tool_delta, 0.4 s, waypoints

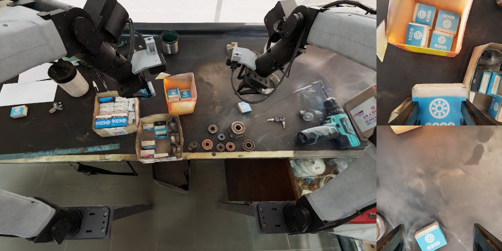R 176 431 341, -39 92 10, 21 -2 98, 62. L -116 393 291, 37 91 17, 38 1 -93, 37. Camera 548, 2 91 41, 100 -2 0

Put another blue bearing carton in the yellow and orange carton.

R457497509514503469499 L545502542489501521496
